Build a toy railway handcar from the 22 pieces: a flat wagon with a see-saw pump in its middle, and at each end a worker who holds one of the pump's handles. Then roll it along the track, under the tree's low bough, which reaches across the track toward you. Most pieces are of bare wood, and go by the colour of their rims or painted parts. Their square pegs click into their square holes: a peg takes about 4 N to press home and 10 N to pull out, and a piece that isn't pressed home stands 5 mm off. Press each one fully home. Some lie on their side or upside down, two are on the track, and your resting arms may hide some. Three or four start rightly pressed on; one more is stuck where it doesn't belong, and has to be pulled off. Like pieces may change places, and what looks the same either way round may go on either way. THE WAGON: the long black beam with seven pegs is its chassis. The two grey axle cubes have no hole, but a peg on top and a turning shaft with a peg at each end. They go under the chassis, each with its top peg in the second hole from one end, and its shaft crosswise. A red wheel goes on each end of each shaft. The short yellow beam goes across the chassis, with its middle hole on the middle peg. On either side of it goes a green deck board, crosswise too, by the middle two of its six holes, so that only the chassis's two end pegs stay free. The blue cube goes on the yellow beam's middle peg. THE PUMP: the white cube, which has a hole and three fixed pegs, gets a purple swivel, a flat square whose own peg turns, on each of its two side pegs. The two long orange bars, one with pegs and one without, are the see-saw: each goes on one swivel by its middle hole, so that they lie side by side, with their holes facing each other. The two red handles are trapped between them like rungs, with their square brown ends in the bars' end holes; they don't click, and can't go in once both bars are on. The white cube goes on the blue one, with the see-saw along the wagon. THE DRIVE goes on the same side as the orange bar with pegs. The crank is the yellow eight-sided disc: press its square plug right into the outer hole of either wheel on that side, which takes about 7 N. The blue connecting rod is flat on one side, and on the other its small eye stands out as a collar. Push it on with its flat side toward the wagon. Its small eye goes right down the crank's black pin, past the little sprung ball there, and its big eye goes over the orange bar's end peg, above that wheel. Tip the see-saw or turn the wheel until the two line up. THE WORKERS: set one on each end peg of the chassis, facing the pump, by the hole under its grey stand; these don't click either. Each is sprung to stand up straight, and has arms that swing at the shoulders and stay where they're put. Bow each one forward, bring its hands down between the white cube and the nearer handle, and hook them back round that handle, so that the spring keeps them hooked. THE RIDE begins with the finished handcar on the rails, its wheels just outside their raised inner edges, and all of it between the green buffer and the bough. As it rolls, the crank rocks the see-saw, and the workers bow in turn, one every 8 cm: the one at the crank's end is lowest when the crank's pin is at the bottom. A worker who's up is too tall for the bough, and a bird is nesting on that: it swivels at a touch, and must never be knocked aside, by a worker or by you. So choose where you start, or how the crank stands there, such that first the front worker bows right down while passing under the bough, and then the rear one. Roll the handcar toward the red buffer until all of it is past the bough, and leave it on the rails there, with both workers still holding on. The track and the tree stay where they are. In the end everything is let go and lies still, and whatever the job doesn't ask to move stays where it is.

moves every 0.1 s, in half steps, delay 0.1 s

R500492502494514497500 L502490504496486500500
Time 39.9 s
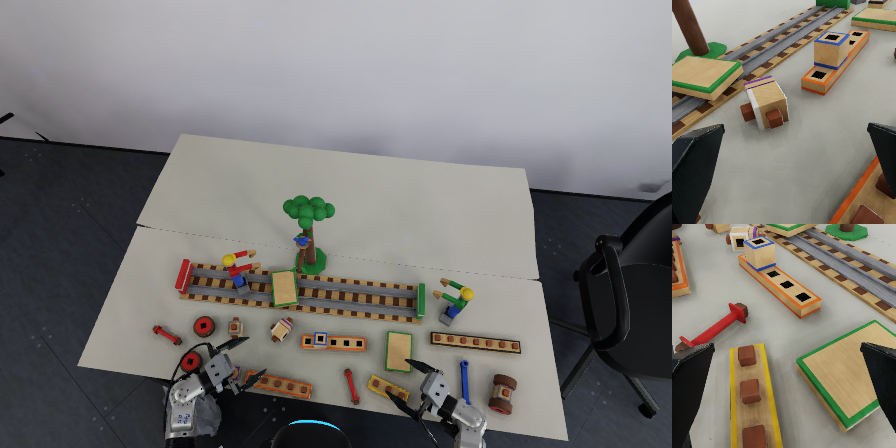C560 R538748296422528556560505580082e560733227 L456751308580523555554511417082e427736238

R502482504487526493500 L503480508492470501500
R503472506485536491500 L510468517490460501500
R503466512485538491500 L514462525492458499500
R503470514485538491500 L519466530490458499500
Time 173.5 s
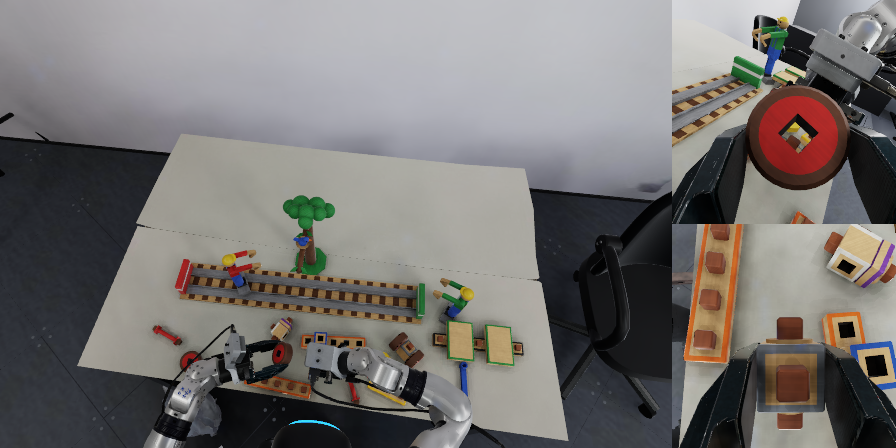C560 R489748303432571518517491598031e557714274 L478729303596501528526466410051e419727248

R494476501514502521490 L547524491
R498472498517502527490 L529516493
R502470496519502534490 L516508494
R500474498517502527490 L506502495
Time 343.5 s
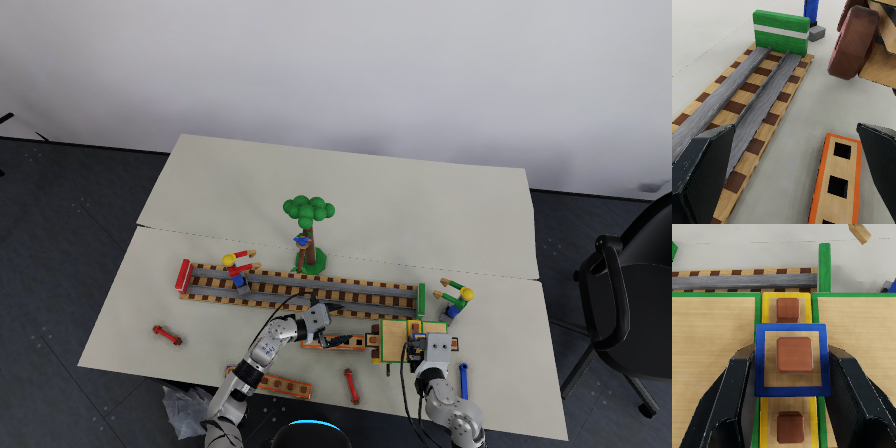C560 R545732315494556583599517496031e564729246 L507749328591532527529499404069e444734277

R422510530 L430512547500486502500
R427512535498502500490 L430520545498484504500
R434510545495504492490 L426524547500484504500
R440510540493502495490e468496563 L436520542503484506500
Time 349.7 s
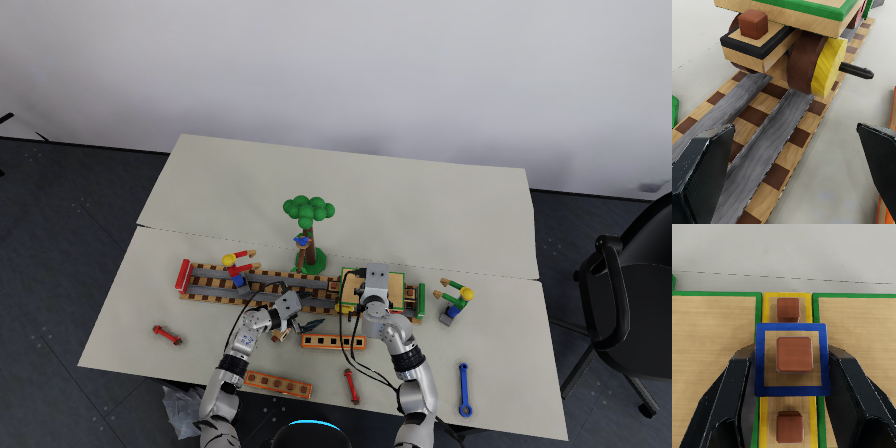C560 R525739349509569572599499489031e544719281 L491754338586535537540499408069e441731278

R506502499
R506502499
R506502499
R504502500
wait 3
R502504500
R502508500
R502510500
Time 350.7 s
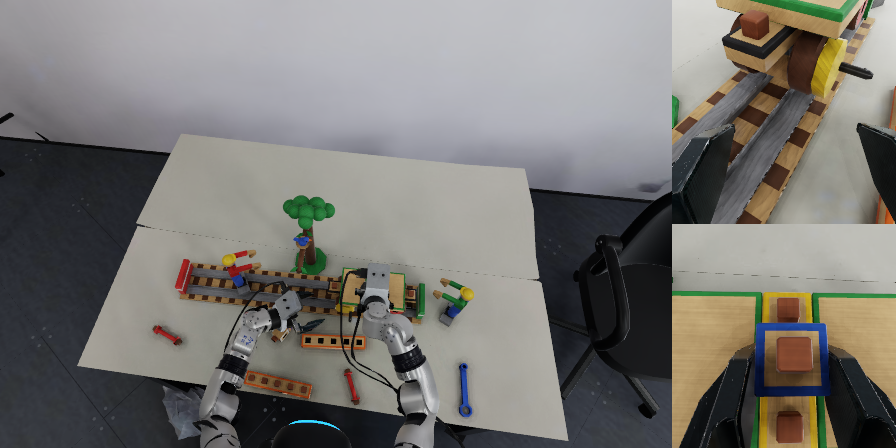C560 R526740349509570571599499488031e544720281 L491754338586535537540499408069e441731278

R500510500
R500510500
R500512502
R498508502
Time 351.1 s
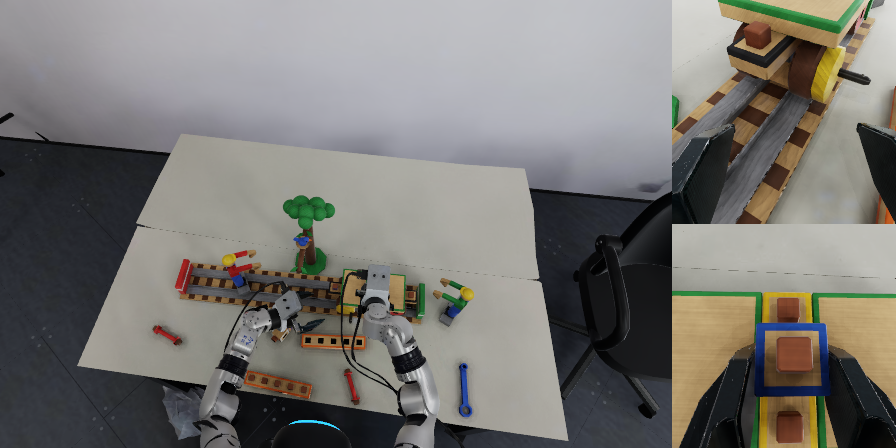C560 R526742349509569572599499488031e544720280 L491754338586535537540499408069e441731278

R500506500
R500506498
R500506498
R500506498
R500506498
R500506498
R500506498
R500506498
R500506498
R500504498
R500504498
R500504498
R500502500500500500508
R500500500
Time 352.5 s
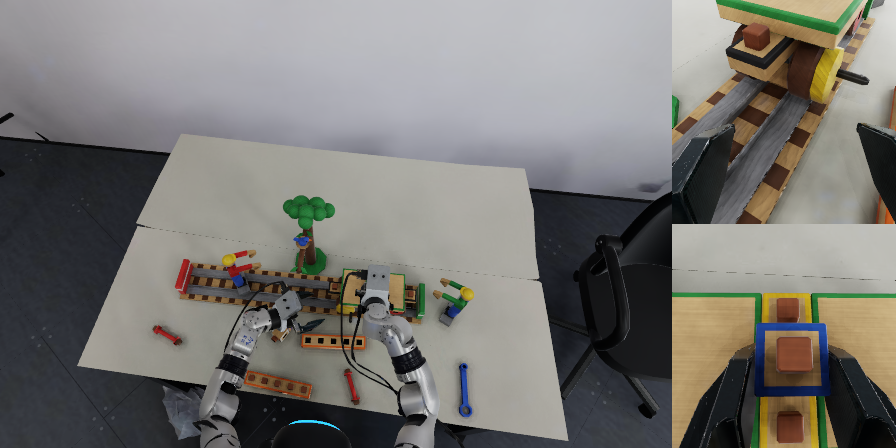C560 R526742349509569572599499488031e544721280 L491754338586535537540499408069e441731278

R494500501
R488500501
R482502502
R484502502
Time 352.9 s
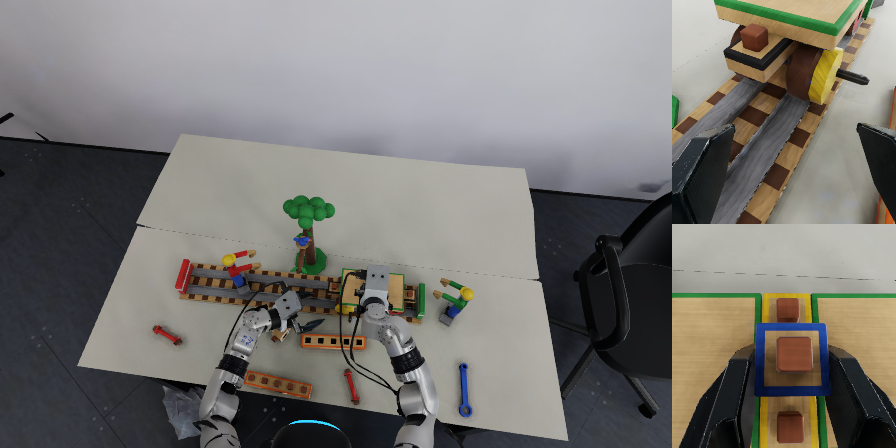C560 R524742349509569572599499488031e543721280 L491754338586535537540499408069e441731278

R490500501
R496502500
hold
hold
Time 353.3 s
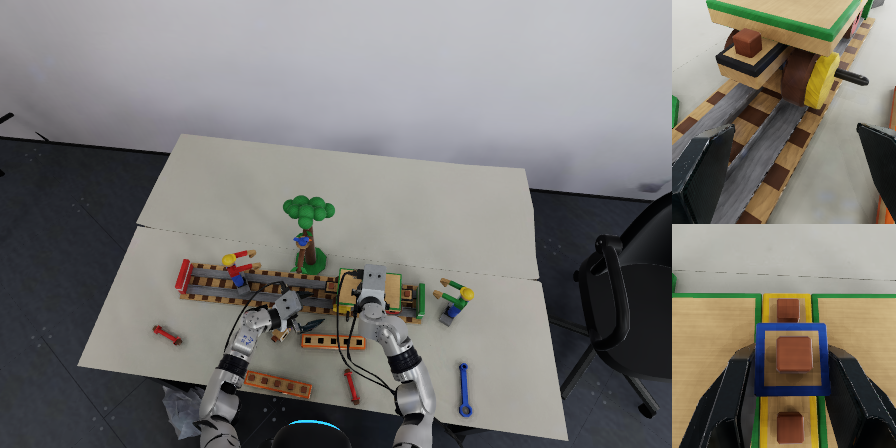C560 R523742349509568572599500488031e542721281 L491754338586535537540499408069e441731278

R498500500500500498515
R498500500500500498515
R498498500500500500510
hold
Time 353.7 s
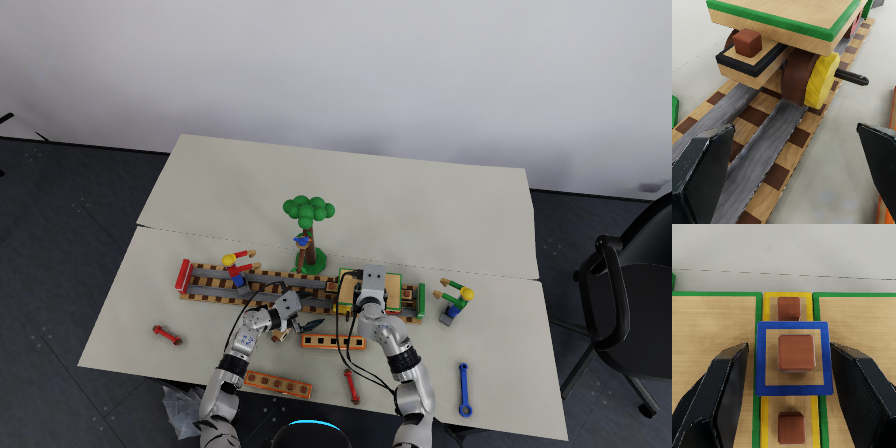C560 R523742349509569572599499488045e542721281 L491754338586535537540499408069e441731278

hold
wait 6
R497488488
R497478474
R493470465
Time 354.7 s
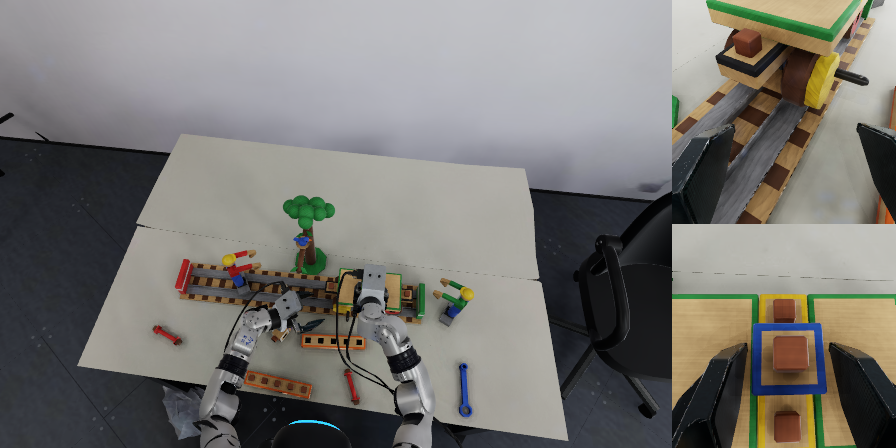C560 R523740348511568573599499487045e542721281 L491754338586535537540499408069e441731278

R494470462
R497468464
R496470462
R499482474
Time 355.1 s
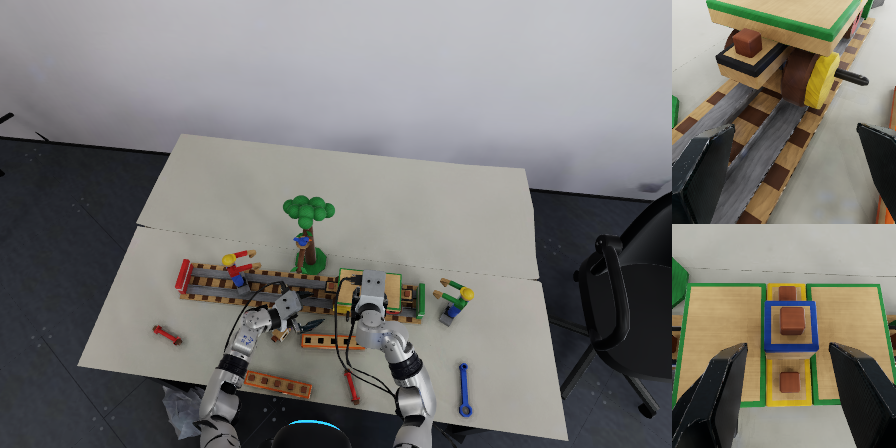C560 R522734342510568573599499487045e543722280 L491754338586535537540499408069e441731278

R501494486
R504502496
R504504498
R504504498
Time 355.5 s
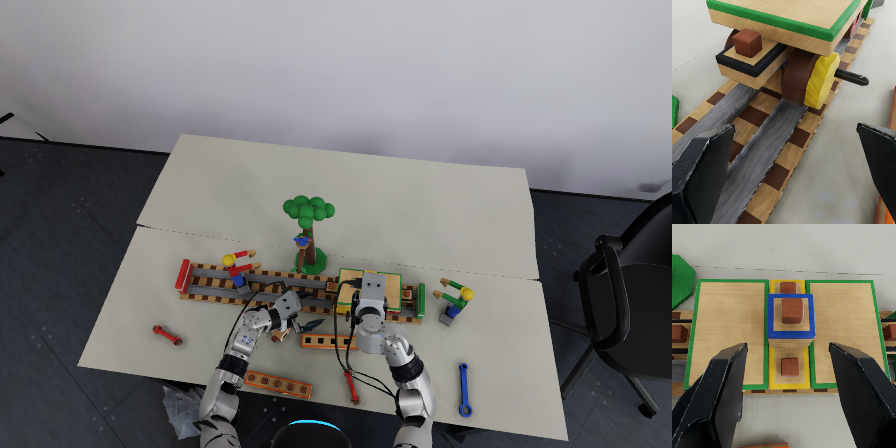C560 R522733341509568573599499488045e543722279 L491754338586535537540499408069e441731278

R504504498
R504504498
R504504498
R504504498
R502504498
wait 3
L492498497491490511482
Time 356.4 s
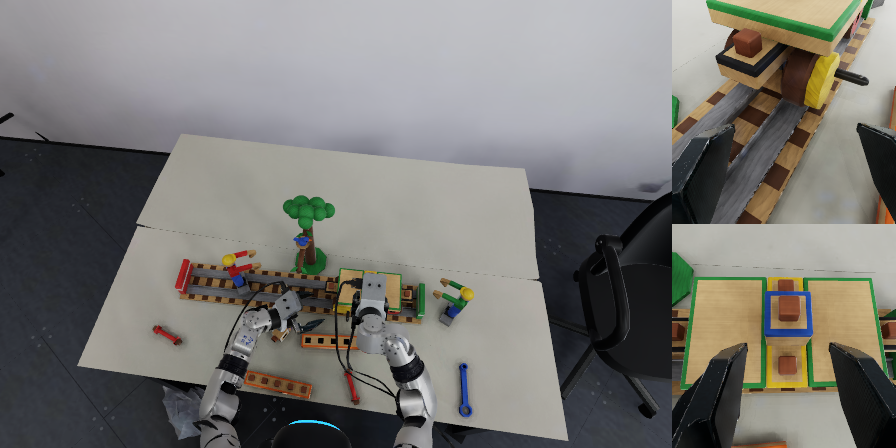C560 R522733340510568573599499488045e544723279 L491754338586535537540499408069e441731278

L485498493484482520482
L474494480476476526489
L465494469473474529500
L452492462473472531500
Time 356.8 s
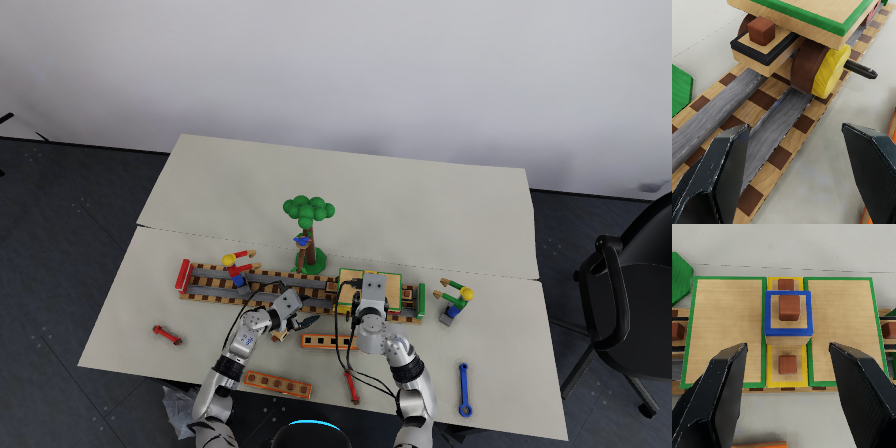C560 R522733340510568573599499488045e544723279 L487753336575551543552497414052e437730277

L448490461475472529500
L444490459475472529500
L444492461475472529500
L459496472482480520500
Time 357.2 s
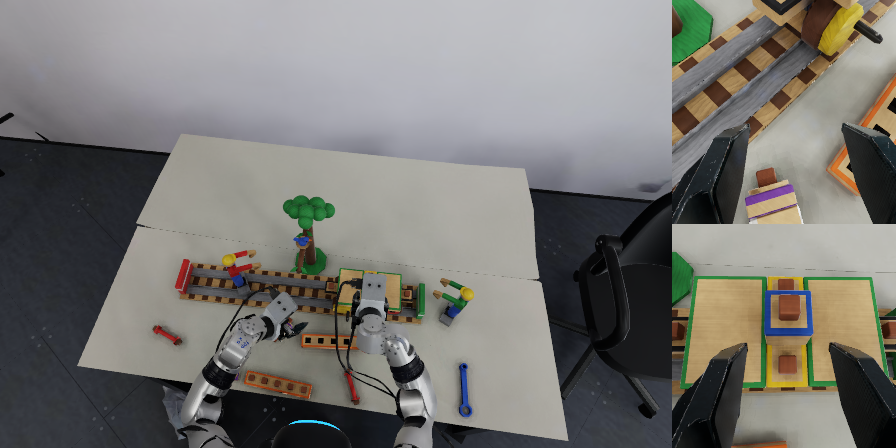C560 R522733340510568573599499488045e544723279 L478751330557569545565495424052e433727276

L464498477484482518500
L464500481486484517500
L464500481484484518500
L474502482487488513500
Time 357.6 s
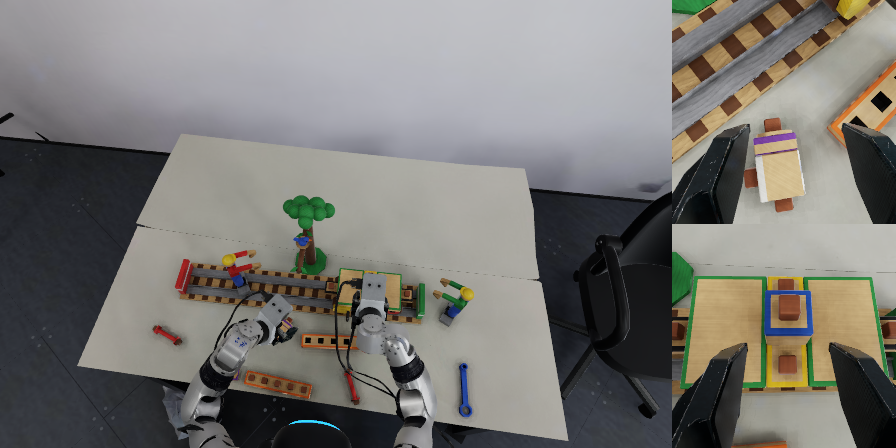C560 R522733340510568573599499488045e544723279 L473750327545578544572497431052e433725278

L481510488489488511500
L485516491489488509500
L489522495487490509500
L489524495487490509500
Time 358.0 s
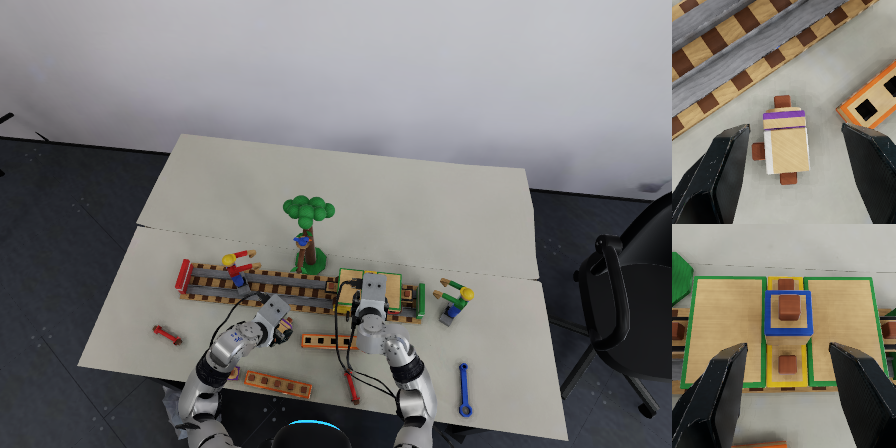C560 R522733340510568573599499488045e544723279 L470751326538582543577498436052e433723279

L487524495489490511500
L487520493489490509500
L491514495492494505500
L494510497494496503500
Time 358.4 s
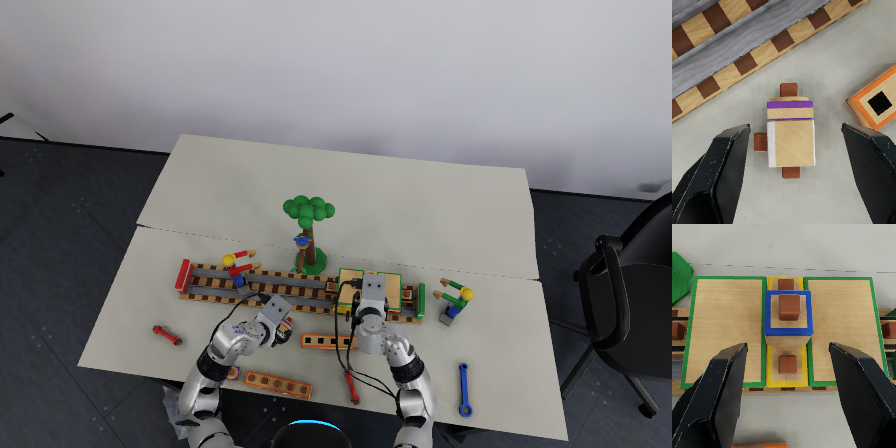C560 R522733340510568573599499488045e544723279 L469753325532586541579500439052e433722280

L496506498
L498504498
L500504498
hold
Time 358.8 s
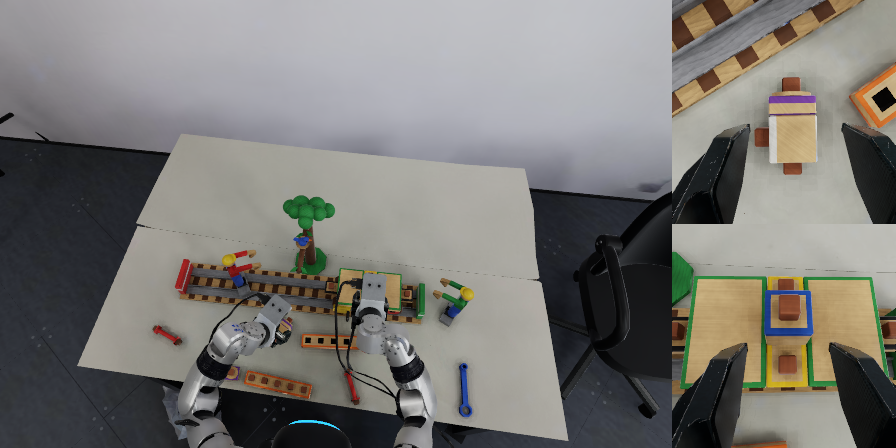C560 R522733340510568573599499488045e544723279 L469754325531586540580500440052e433721280

hold
hold
hold
hold
hold
